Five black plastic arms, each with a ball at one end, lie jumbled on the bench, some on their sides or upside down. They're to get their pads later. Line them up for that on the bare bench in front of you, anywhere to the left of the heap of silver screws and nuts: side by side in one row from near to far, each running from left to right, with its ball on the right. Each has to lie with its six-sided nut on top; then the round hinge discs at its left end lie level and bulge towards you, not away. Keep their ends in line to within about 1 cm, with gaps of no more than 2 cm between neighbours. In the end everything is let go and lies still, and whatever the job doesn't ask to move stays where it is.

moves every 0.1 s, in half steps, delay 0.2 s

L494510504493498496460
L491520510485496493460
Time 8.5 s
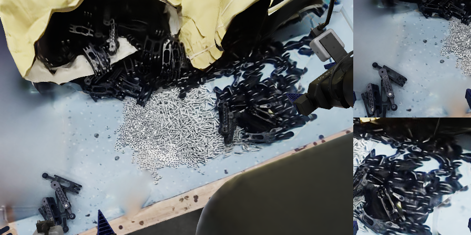C572 R565695334467583545580498560104e604654246 L449696265484557581598500520103e477635150

L483526520478494489460
L478536522473494487460e448564559
L474536527473492487471e433564571
L475540526470494488487
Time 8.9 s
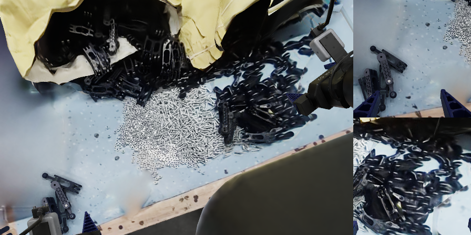C572 R565695334467583545580498560104e604654246 L447703267487571569597494524041e472643158

L477540526470492488500
L475540526468492490500
L477540524468490488500e435532597
L477540526470490488500e433520596
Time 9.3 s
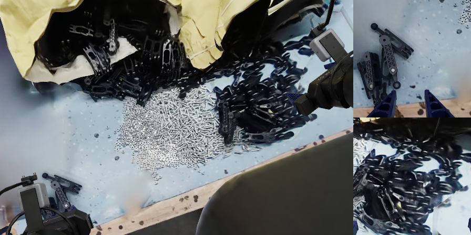C572 R565695334467583545580498560104e604654246 L442712271490586549595493532028e460654175

L476544524467492492500
L478544522468490490500
L486524517483494494500
L487520513485494495500
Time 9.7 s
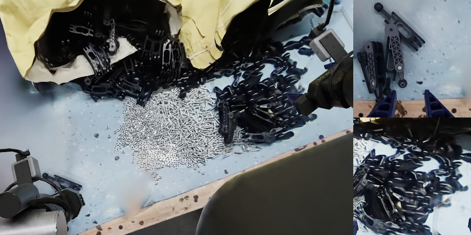C572 R565695334467583545580498560104e604654246 L438720274494595530592493539028e451658192

L488526511479492493500e466490560
L489524515481492494500e463486562
L489516507488498498500
L494514504490498499500
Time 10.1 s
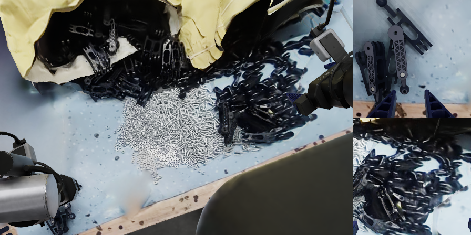C572 R565695334467583545580498560104e604654246 L436725277497599516589495545028e446658204

L492514504488496498500
L494512506490496499500
L496510507490498497500e483488528
L496510505492498498500e481488526
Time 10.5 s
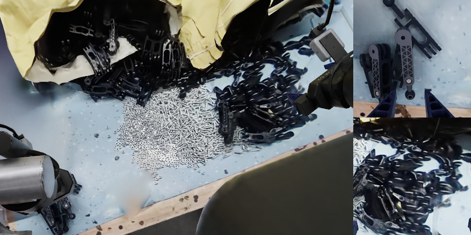C572 R565695334467583545580498560104e604654246 L434728278498600508588498548028e443656212

L490510505492498499500
L497510503492498498500
L496508505494498498500
L501504503
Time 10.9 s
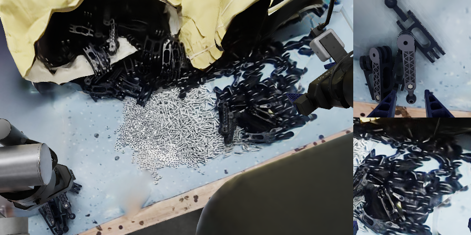C572 R565695334467583545580498560104e604654246 L433730279500600502587499549028e441654217

hold
hold
hold
hold
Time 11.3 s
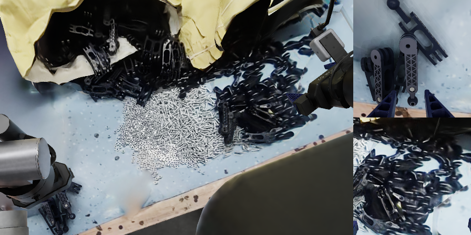C572 R565695334467583545580498560104e604654246 L432731279500600500587500550028e441654219

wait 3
L500518500
L500534500
L499536497
L499528497
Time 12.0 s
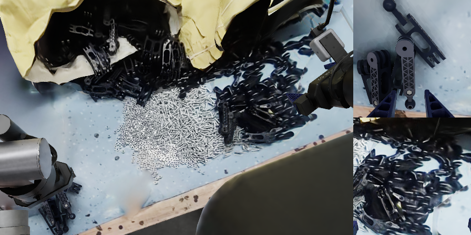C572 R565695334467583545580498560104e604654246 L433733280501600501587499550028e442654219

L499522497
L499518497
L498514499
L498514499
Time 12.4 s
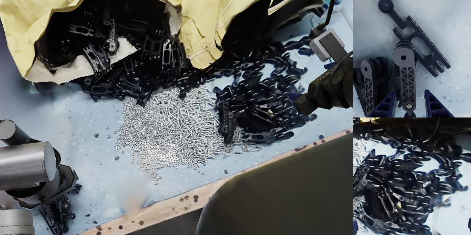C572 R565695334467583545580498560104e604654246 L433739279501600500587499550028e443654220

L498510499
L498510499
L498512499
L498510499e492496504
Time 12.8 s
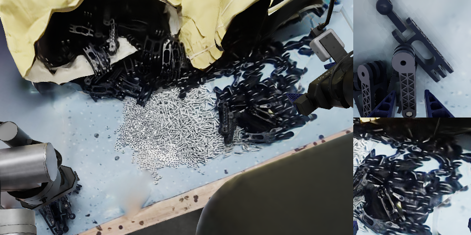C572 R565695334467583545580498560104e604654246 L433741280501600500587499550028e443654221

L498506499e491494503
L492502498
L495500496
L494500498
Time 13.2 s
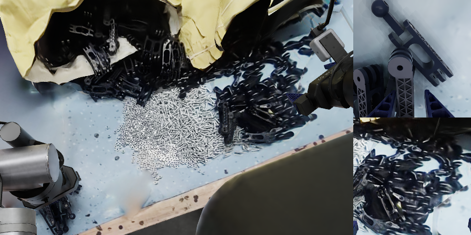C572 R565695334467583545580498560104e604654246 L433743280501600500587499550028e442654221

L494500498
hold
hold
hold
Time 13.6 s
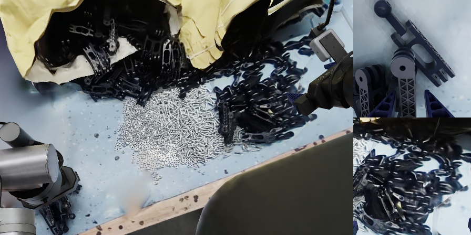C572 R565695334467583545580498560104e604654246 L433743280500600500587499550028e442654221

hold
L500500500500498500478
L500500500500498500478
L500500500500500500490
L500500500500500500493
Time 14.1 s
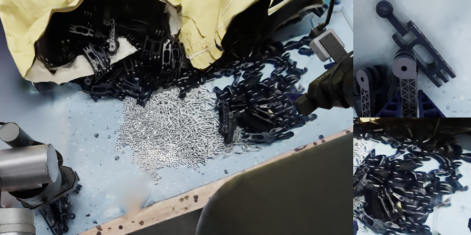C572 R565695334467583545580498560104e604654246 L433743280500600500586500550015e442654221

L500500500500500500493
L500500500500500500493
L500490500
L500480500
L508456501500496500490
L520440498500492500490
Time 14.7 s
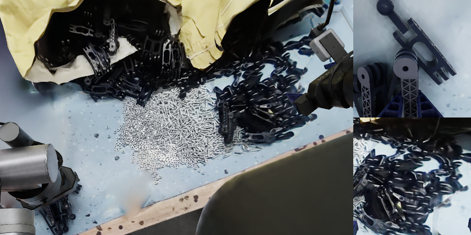C572 R565695334467583545580498560104e604654246 L433742279500600500586500550014e442654221

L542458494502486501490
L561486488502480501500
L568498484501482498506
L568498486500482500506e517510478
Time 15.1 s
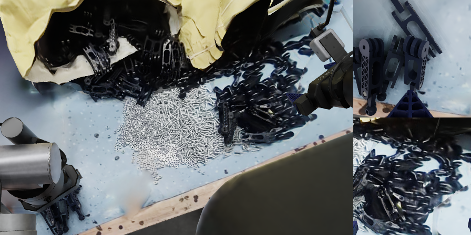C572 R565695334467583545580498560104e604654246 L438733278500600500581501559000e443655217

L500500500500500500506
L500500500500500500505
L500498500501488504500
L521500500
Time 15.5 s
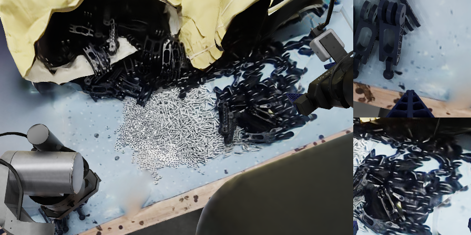C572 R565695334467583545580498560104e604654246 L445733275500600499576500565002e445657215

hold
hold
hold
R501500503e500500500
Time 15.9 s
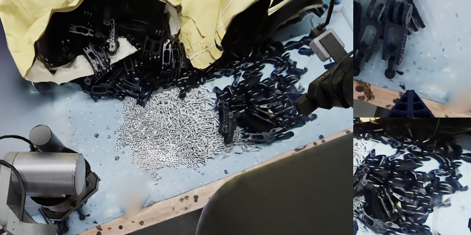C572 R565696334467583545580498560104e604654246 L447733275499600499574501567002e446657214

R503500511503504499500e500500500
R507500523507508498500e498500499
R510502535511510499500e498502499
R516502543513512498500e496502499
R518502550518514497500e496502501
R517498558520516498500e496502501
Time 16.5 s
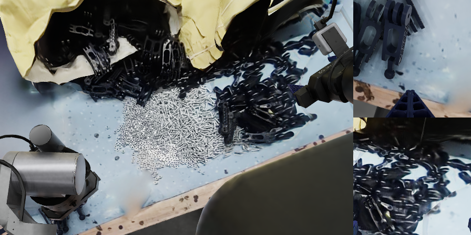C572 R568695341473580554584493554104e604654246 L447733275499600500574501567002e446657214

R521498559522516497500e495502503
R521490566527516496500e493502502
R519486565529514495500e493504502
R517480566532510493500e493504502
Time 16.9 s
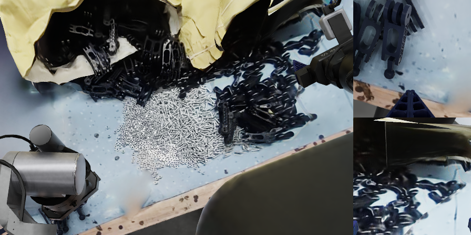C572 R572694353481571568589483542104e603655246 L447733275499600500574501567002e446657214

R509476564533508494500e493504502
R500468559535504495500e491504501
R485464552536496493500e491504501
R473462546538492493500e491504501
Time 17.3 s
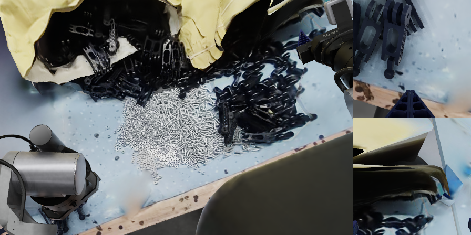C572 R576687369491549587591468528104e602655246 L447733275499600500574501567002e446657214

R455462536538486493500e491504501
R436464523534480492500e491504503
R419468510532474491500e491504503
R401476495532466491500e491504501
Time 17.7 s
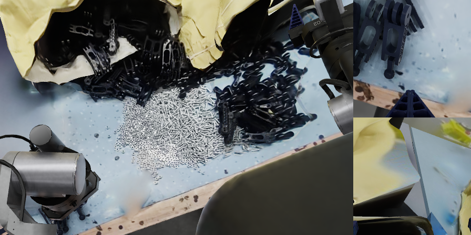C572 R569679376486526595586456525104e600656247 L447733275499600500574501567002e446657214

R387488480528460490500e491504501
R378502463522456490500e491504503
R370514446518452491500e491504501
R368528428514450490500e491502501
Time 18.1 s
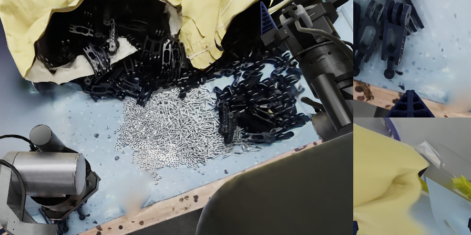C572 R548673374462506592575444535104e598657247 L447733275499600500574501567002e446657214

R369542412507448490500e491504501
R377554398501446490500e491504501
R389564387497446489500e491502501
R403572378494446487500e491502501
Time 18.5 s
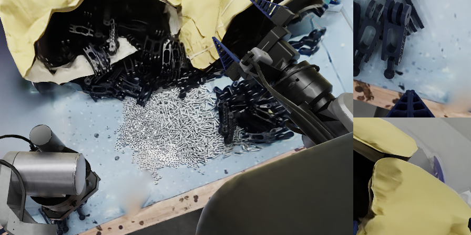C572 R521680358431502572554435554104e597657247 L447733275499600500574501567002e446657214

R417576373492448487500e493502502
R434576372490452486500e493502502
R451576373488454486500e494502500
R465570380486458485500e494502500
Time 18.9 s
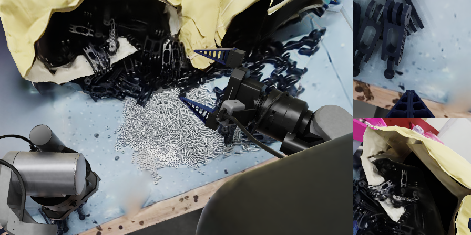C572 R500697329408514535518434573104e595658248 L447733275499600500574501567002e446657214

R479564390485464487500e496502501
R486554401487468489500e496502501
R493548416489474488500e496502501
R498536434490480491500e498500499
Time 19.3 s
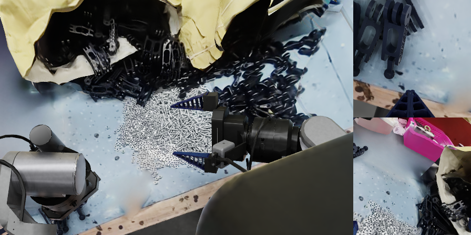C572 R495709308404525510493441580104e594658248 L447733275499600500574501567002e446657214

R501524452492486493500e497500501
R501516471495492496500e497500501
R500506487e497500501
R499502496
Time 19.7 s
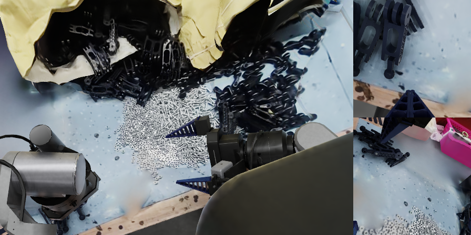C572 R495716295405531496479446582104e594658248 L447733275499600500574501567002e446657214

hold
hold
hold
L492504504500508513534
L485508508500516527534
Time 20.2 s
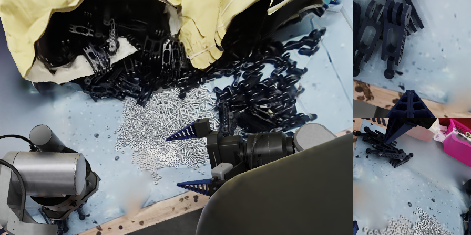C572 R495716295405531495478447582104e594658248 L447733275499600500574501567002e446657214

L488510511500518532520
L488510511500518532500
L487510508497518530500e499496523
L487510508496518532500e500494527
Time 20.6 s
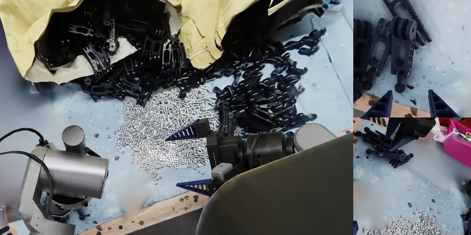C572 R495716294405531494478447582104e594658248 L443735277477597501579518558035e447657216

L480520504498510520500
L487528500
L486524498
L492518499
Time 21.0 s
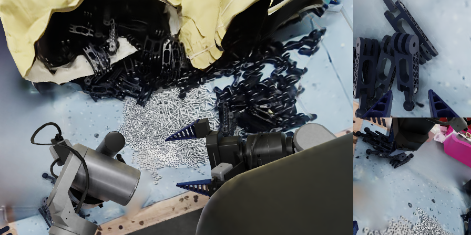C572 R495716294405531494478447582104e594658248 L441738278464593502580530552035e448657219

L492516499
L494512500
L494510500
L496508501e489494509
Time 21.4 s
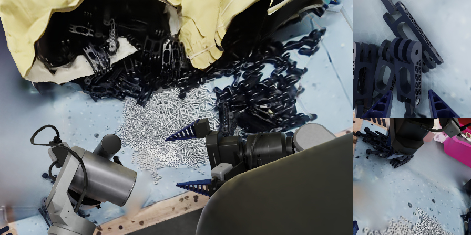C572 R495716294405531494478447582104e594658248 L439742278464593502580530552035e448657220

L496508501e489494509
L489508501
L490508499
L494504500
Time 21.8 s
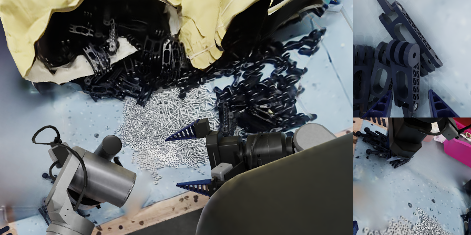C572 R495716294405531494478447582104e594658248 L439744278465594502580529552035e447656221

L496500501
hold
hold
hold
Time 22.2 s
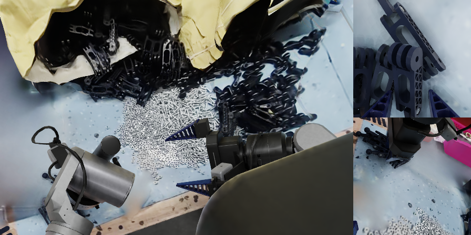C572 R495716294405531494478447582104e594658248 L438745278464593502580530552035e447656221

L498500499500500500470
L498500499500500500470
L498500499500500500482
L498500499500500500482
L498500499500500500482
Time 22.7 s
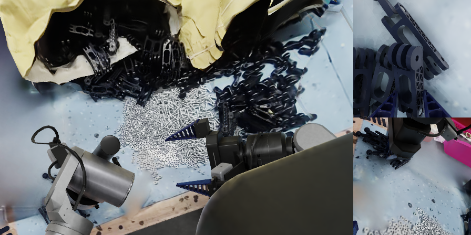C572 R495716294405531494478447582104e594658248 L438745278464593502580530552024e447656221

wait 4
L500488500
L500474500
L506452502501498498490
L510434503501496496490
L523446514507484490490
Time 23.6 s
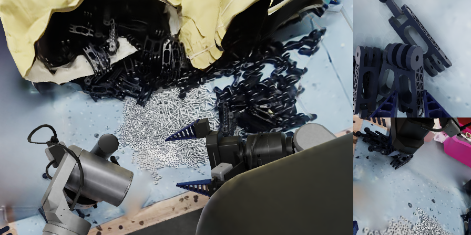C572 R495716294405531494478447582104e594658248 L438741278464593501580530552024e446656221

L534466517510474482490
L543482516509472480490
L543488516509470480490
L546490515507468479490
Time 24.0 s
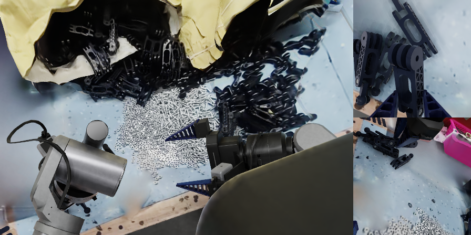C572 R495716294405531494478447582104e594658248 L443731280473596501574520564024e445655220

L543488516507468479490e499498508
L543490516505470478490e494496511
L536488518504472482490
L541490517502468480490
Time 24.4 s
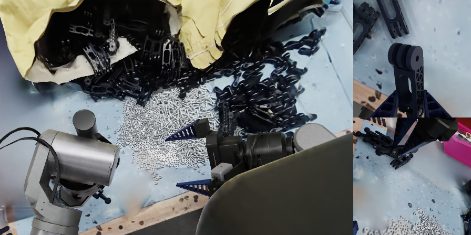C572 R495716294405531494478447582104e594658248 L452729283488599501559506580024e447656221

L543490516500468479490
L541490515500468479490e492494512
L543490516498470479490e486492512
L533490515497472482490
